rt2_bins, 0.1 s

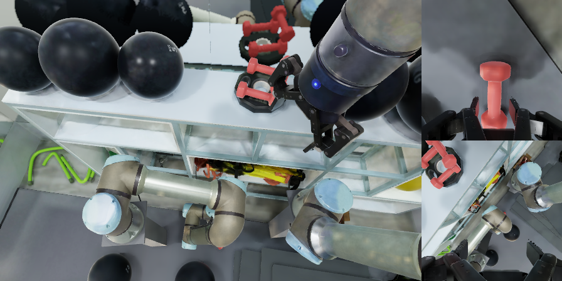R 28 -124 1268, 8 10 -99, -88 -46 -11, 87. L -2 19 78, -26 0 -96, 59 -79 -16, 50. Camera -172 19 1629, 46 -1 -89, -7 -100 -2

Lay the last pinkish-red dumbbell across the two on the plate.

0 128 128 128 128 128 128 0 127 128 124 128 128 128 109
